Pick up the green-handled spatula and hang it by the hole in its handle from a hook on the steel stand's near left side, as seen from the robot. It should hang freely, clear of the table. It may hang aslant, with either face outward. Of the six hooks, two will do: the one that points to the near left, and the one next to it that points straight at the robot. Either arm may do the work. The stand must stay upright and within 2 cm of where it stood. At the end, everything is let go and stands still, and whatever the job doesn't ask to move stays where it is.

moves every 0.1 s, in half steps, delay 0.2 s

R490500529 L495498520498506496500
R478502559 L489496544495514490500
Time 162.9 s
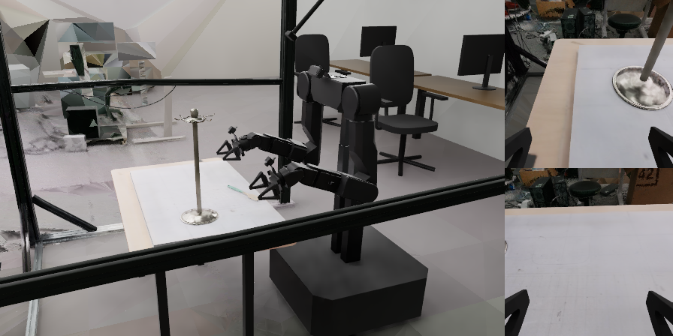C520 R464666746413536466465503594099e569678798 L502667643412537470468499595099e616678671

R477502569 L487490543496514493500
R477506569506504500500 L482482554494518495492
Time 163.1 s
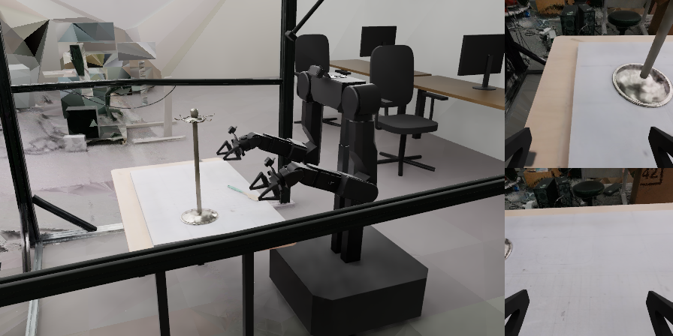C520 R464666747414535464463506593099e569678800 L502669645413540472469499595099e616678671

R479508557 L481488567494522489492
R477510569 L477488577494524489495
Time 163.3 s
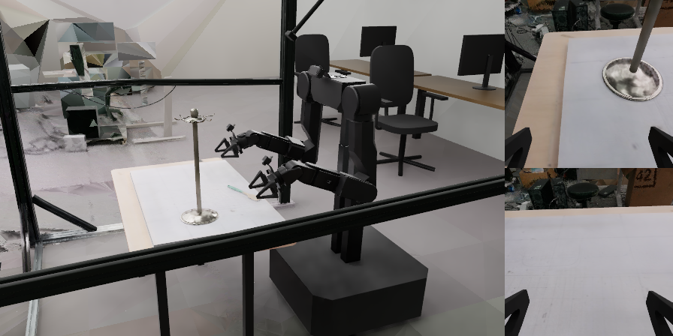C520 R461665753413535465464504593099e567677804 L501668649413542476474501596097e615678670

R476510573504504498500 L479488576494522492495
R478512567 L479492579495522490495
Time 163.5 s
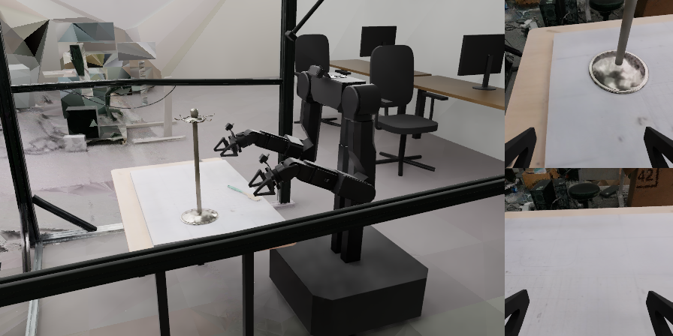C520 R459665758413535464463505593099e567676808 L499669655414547482481503598091e613678670

R478512570 L478496586495524487500
R479514573 L475494583495524490495
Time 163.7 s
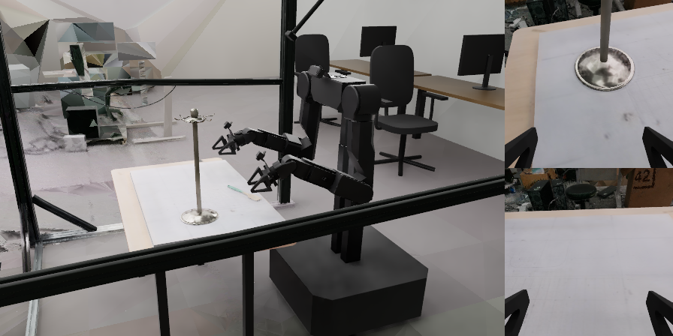C520 R457665763413534464463505593099e566674812 L498669662415551487488506599088e610678669

R479514573 L476500582495522490495
R480516571 L477508583495522487500
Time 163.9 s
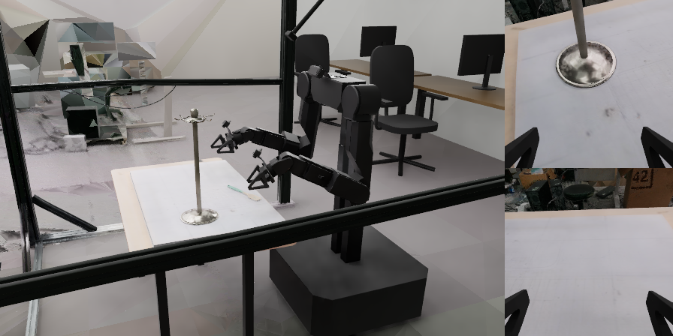C520 R455664768413534464463505593099e565673815 L496669670416554493497507600085e606678670

R488514551 L484510556498516490500
R497514530 L482510552497514492496
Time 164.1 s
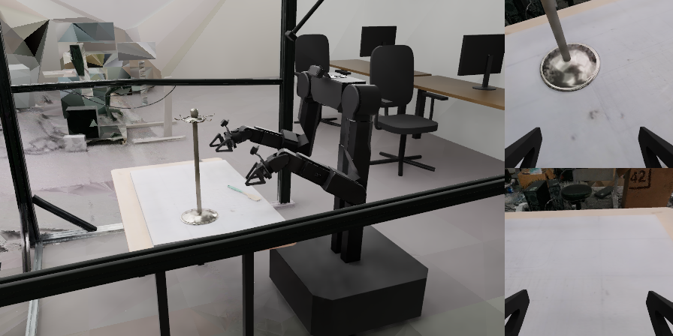C520 R453665774413534464463504593099e564671819 L494669677418557498504509600082e603678670

R503512511 L482516563495518487496
R502510510 L477518583497524486500e452494502
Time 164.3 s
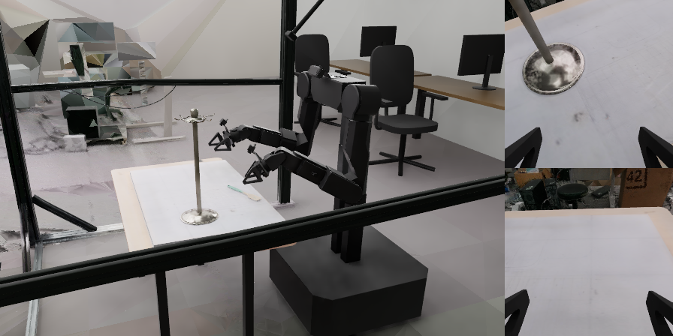C520 R452665778413535465464504593099e563670821 L493670682420560502509510599081e600678671

R502510510 L476520584497524486495e449492499
R502508510 L480524580495526485495
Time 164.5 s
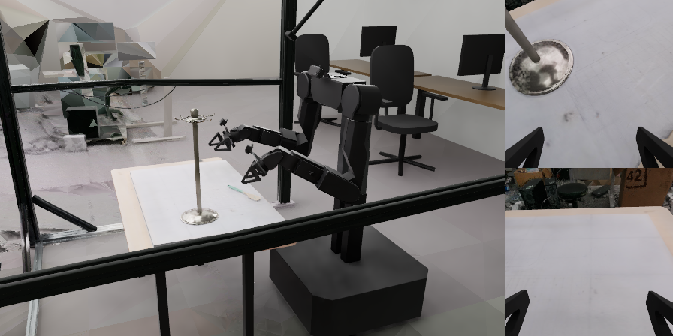C520 R452665778413535465464504593099e564670821 L491671688423564505516511598078e597678671

R500504508 L481526576497524483500
R499500504 L482526578497524483495
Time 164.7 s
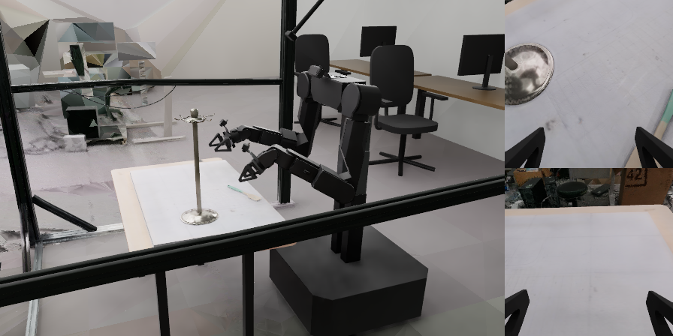C520 R452666778413536465464504593099e564670821 L489673695427568510524511596075e592677671

L480528580497526483495
L484526570497524486500e447484492
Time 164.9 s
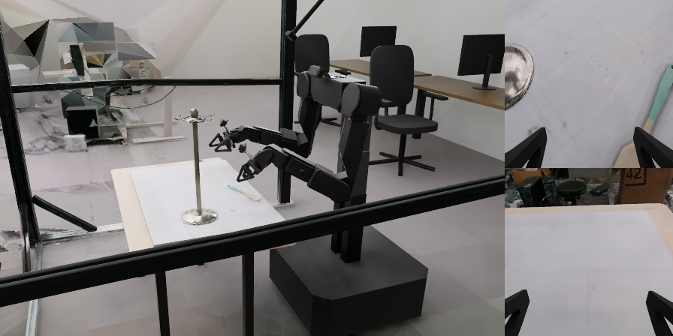C520 R452667779413536466465504593099e564670822 L488676701432572514532511594072e588677672

L484530567495524485495e444480486
L485538563492528482495
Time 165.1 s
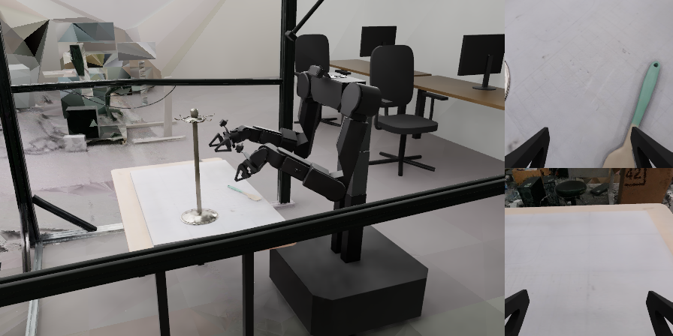C520 R452667779413536466465504594099e564670822 L486678709437575520540509591069e583675672

L489536544494520483500
L489538550494522483495
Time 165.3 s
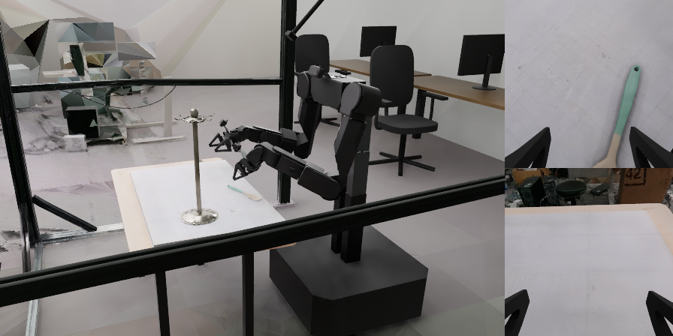C520 R452667779413536466465504594099e564670822 L484680715443578524548508587065e578674671

L491536560495528482495e439472489
L490528546495520485500e443470482
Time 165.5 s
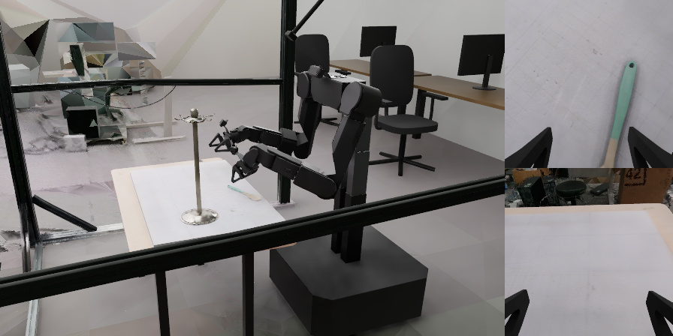C520 R452667779413536466465504594099e564670822 L483684718449582526554507584063e573672671

L491528524490520488495
L498534520494520486495
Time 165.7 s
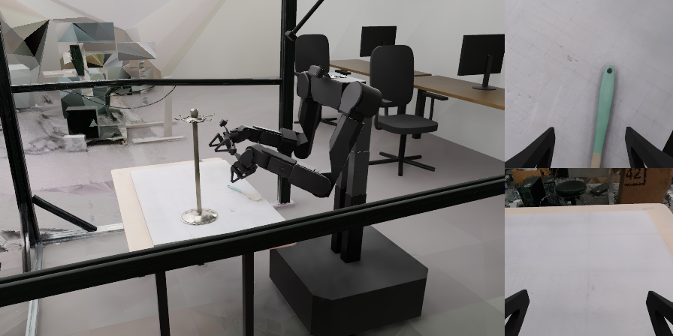C520 R452667779413536466465504594099e564670822 L482686725456585530562504578059e568670670

L499538518492518485500
L498524517495514490500e463474484
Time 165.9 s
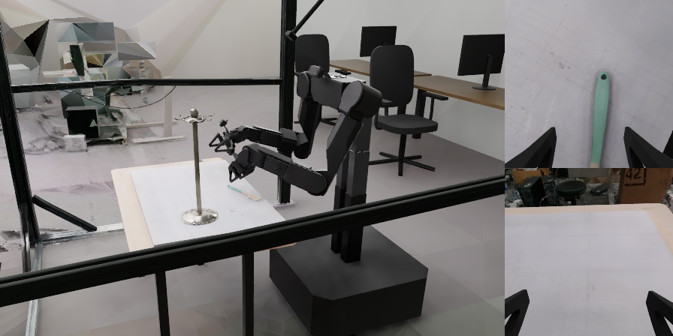C520 R452667779413536466465504594099e564670822 L482688727461587531567503575056e564667669

L498516520498508496500e468476484
L499518504493506499495
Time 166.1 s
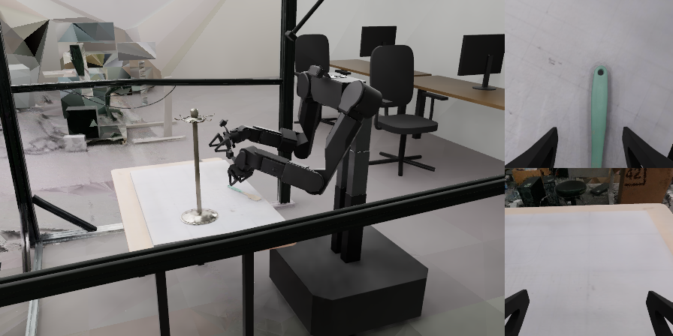C520 R452667779413536466465504594099e564670822 L482692728467589532570500571054e561665668

L504528493496504496500
L504530493496504496500
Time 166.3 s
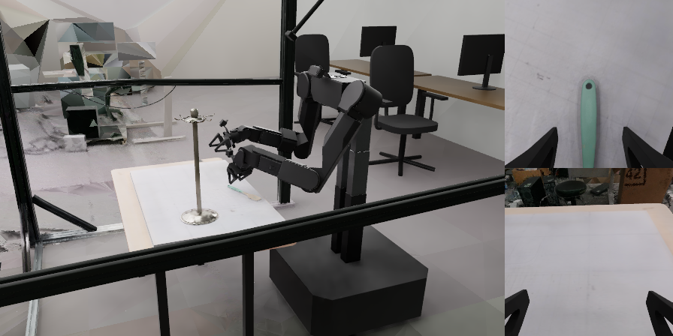C520 R452667779413536466465504594099e564670822 L481691732468589533573500569053e558663668

L503526494496502496500e487486482
L501524496496502496500e485484481
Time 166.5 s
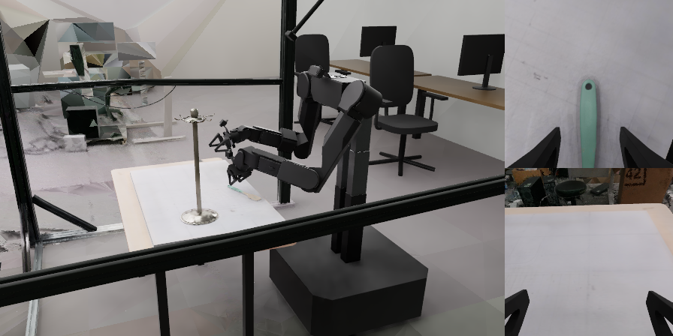C520 R452667779413536466465504594099e564670822 L481693732469589533573500569050e557663668

L500518486493504499500
L501514484
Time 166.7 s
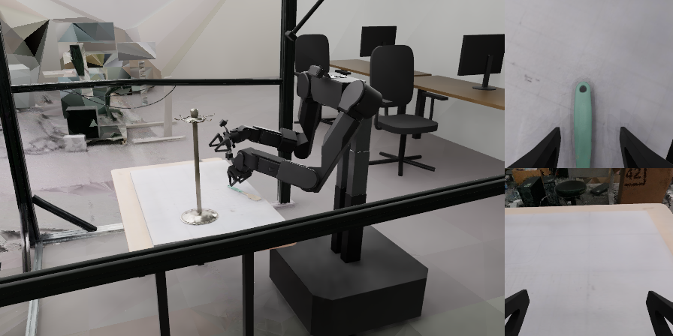C520 R452667779413536466465504594099e564670822 L481695733470589534573499568050e556662667

L504512487
L504510490
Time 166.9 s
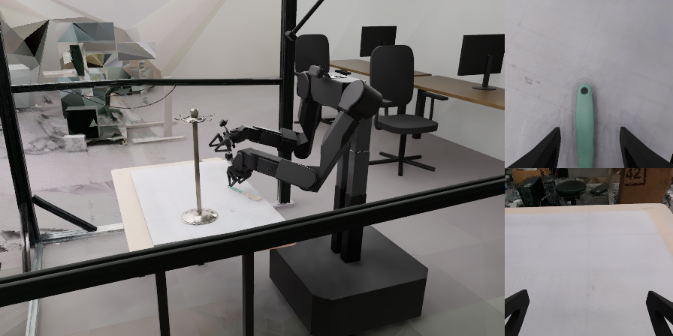C520 R452667779413536466465504594099e564670822 L481695733470589533574499567050e555661666

L504510490
L504510490
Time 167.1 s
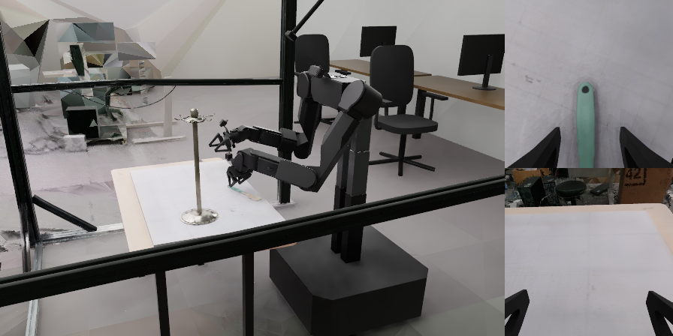C520 R452667779413536466465504594099e564670822 L481696733470590533574499568050e555661666

L502508489
L501504493
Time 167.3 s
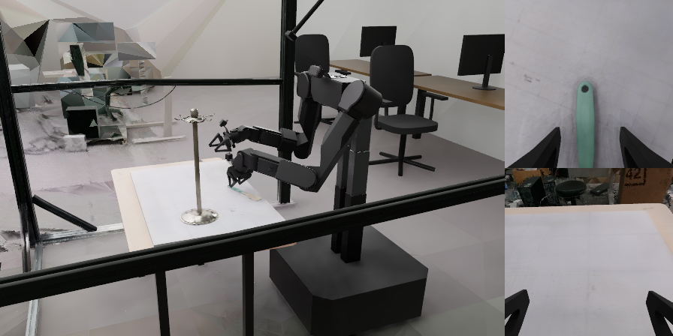C520 R452667779413536466465504594099e564670822 L481696732471590533574499567050e555661666

hold
hold
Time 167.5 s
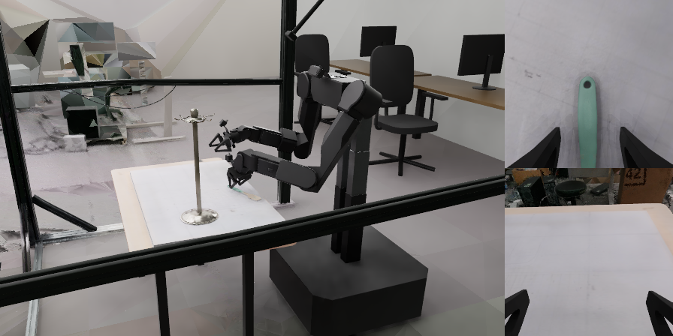C520 R452667779413536466465504594099e564670822 L481697731471590532574500568050e556661666

hold
L504504496
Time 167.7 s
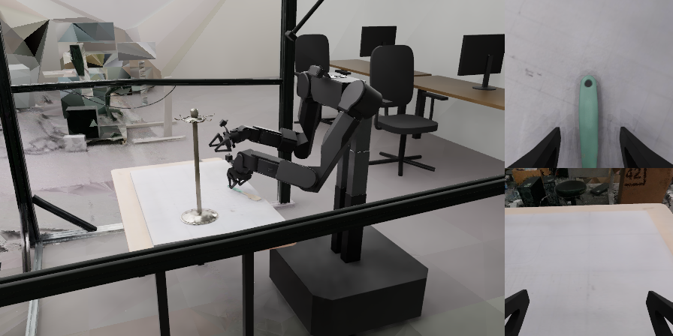C520 R452667779413536466465504594099e564670822 L481697731471590532574500568050e556661665

L505506491500498500500
L509510487
L512510490500498500500
L511508494
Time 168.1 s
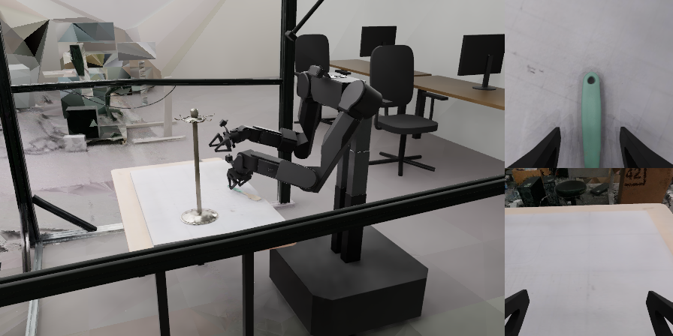C520 R452667779413536466465504594099e564670822 L481698730471590531573500568050e556661665

L510508504e501496487
L504508504e495494487
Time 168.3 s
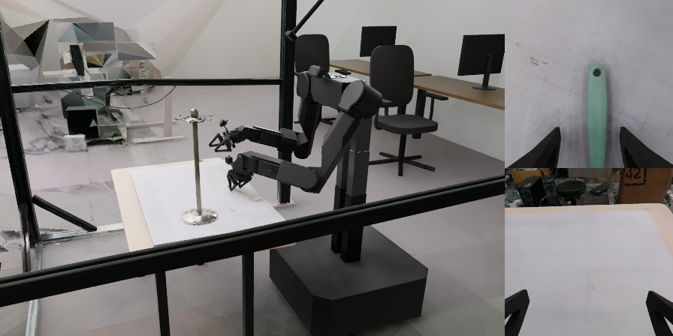C520 R452667779413536466465504594099e564670822 L482699728471591531573500568050e556661664

L506512503499502501490
L504512501500500500490
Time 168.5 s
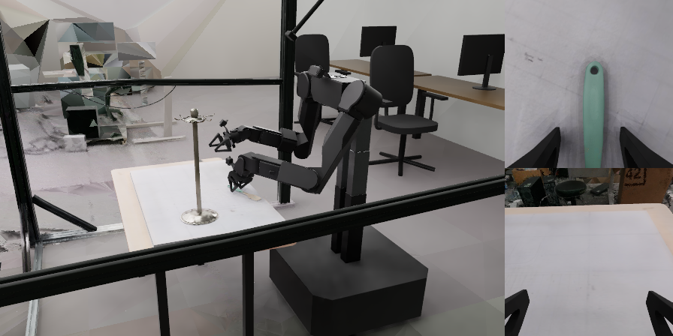C520 R452667779413536466465504594099e564670822 L482700729471590531572499569050e557661663

L504510501500500500495
L503508500
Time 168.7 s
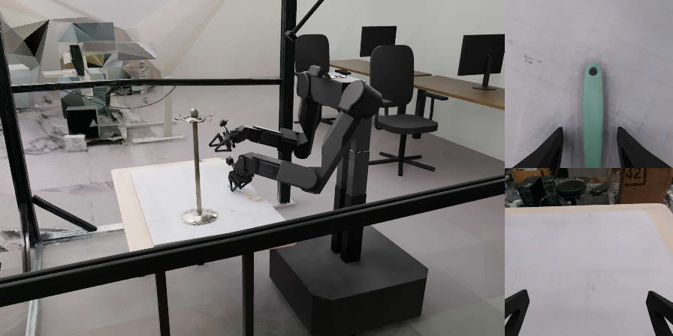C520 R452667779413536466465504594099e564670822 L482700729470590532572500569042e556661662

L504508498
L504508498
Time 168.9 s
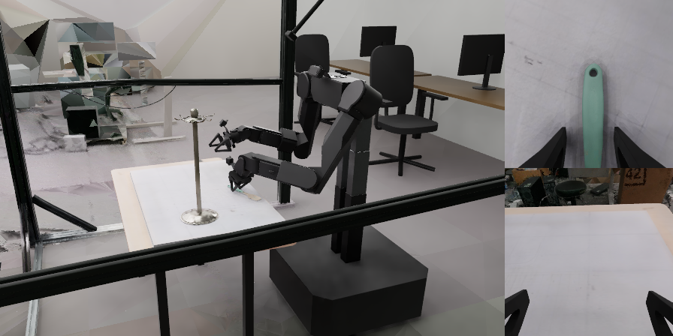C520 R452667779413536466465504594099e564670822 L482700729470590532572500569040e556661662

L504508498
L504508498
L504508498
L504508498
L504504498
L504502498
L504502498499500499460
L503500500499500499460
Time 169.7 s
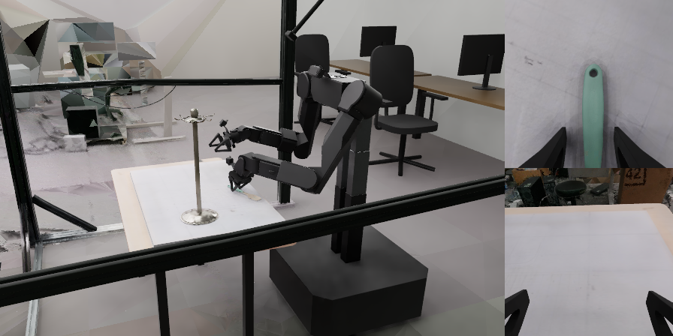C520 R452667779413536466465504594099e564670822 L482700729470590532572500569040e556661662

L504502501500502500475
L503500503500502500484
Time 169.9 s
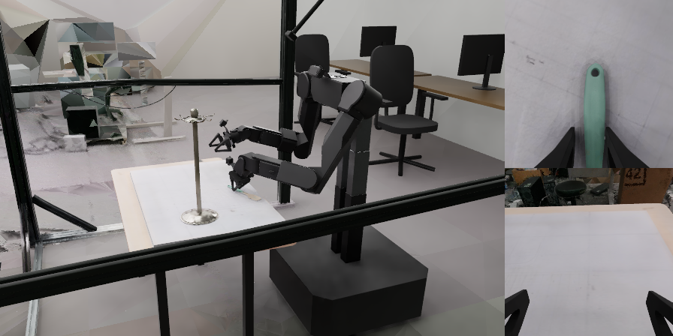C520 R452667779413536466465504594099e564670822 L482700729470590532572500569021e556661662

L504502501500500500484
L503500503500500500484
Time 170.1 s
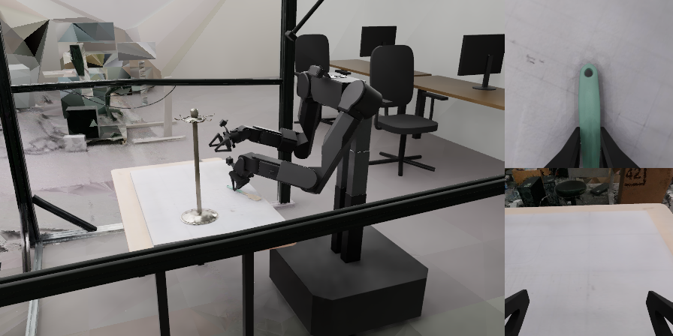C520 R452667779413536466465504594099e564670822 L482700729470590532572500569016e556661662

L503500503
L503500503
L503500503
L503500503
L503500503
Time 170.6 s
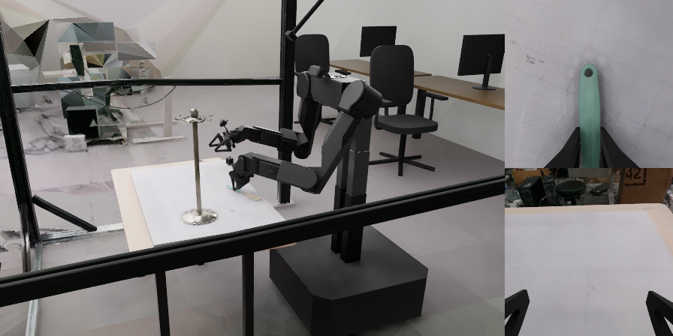C520 R452667779413536466465504594099e564670822 L482700729470590532572500569016e556661662

L503502503
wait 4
L511474500
L520446496
L521408481506498505490
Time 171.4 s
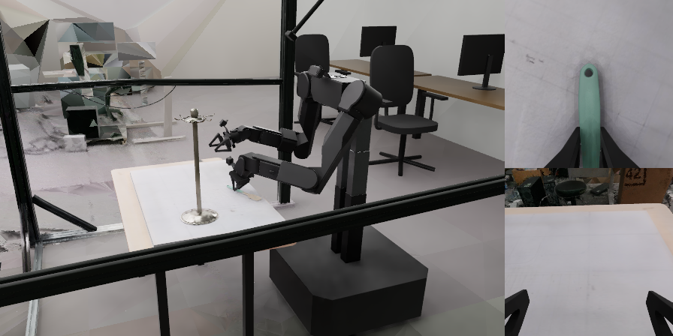C520 R452667779413536466465504594099e564670822 L483700729470591530572500569016e557661662

L511376464509496514490
L505366445512492519490e512478429
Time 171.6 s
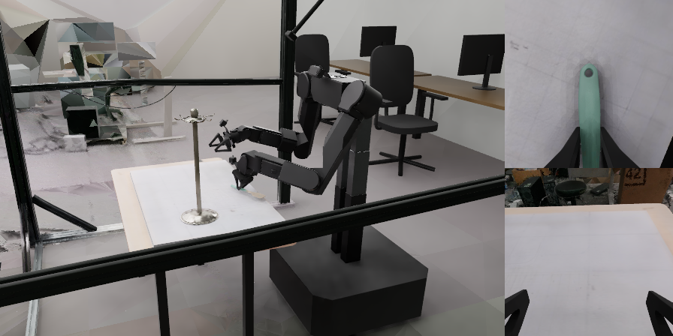C520 R452667779413536466465504594099e564670822 L488697728474592530573499568016e559662661

L508370439512492522490e510468419
L507376425506494522490
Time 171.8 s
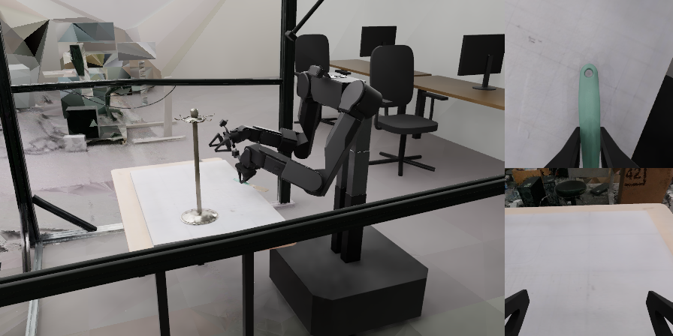C520 R452667779413536466465504594099e564670822 L490687725472590532571498570016e561661657

L507374430509496519490
L503374426511492521490e506448418
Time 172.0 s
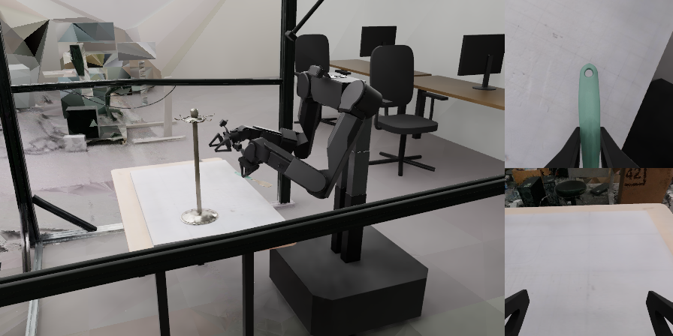C520 R452667779413536466465504594099e564670822 L493678718467588533569499572016e563659649

L497374418509492522490e504434405
L500380407502494521490
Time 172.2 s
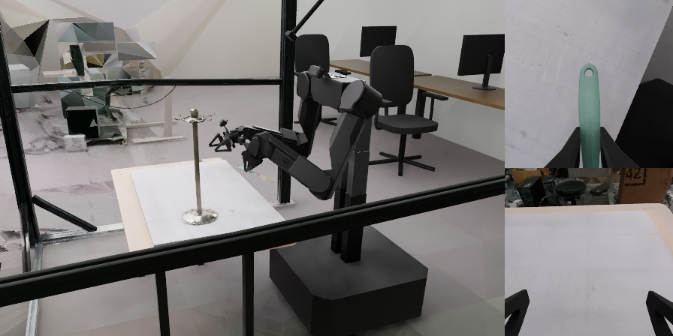C520 R452667779413536466465504594099e564670822 L495668712464586536568498573016e565657643

L503386418508494518490
L499384419509492519490e520428420
